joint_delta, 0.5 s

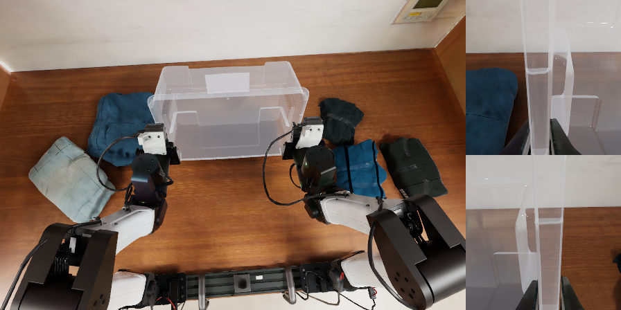R joints 17 92 22 56 16 5, 395 -179 143, 97 0 -24, 0 -100 -2, 13. L joints -13 90 23 55 -11 -2, 401 197 144, 97 -1 -25, -1 -100 0, 12. Camera 72 24 792, 36 -3 -93, -7 -100 0

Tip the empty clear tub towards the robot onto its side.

R502599491649498476487 L496592463670476509488
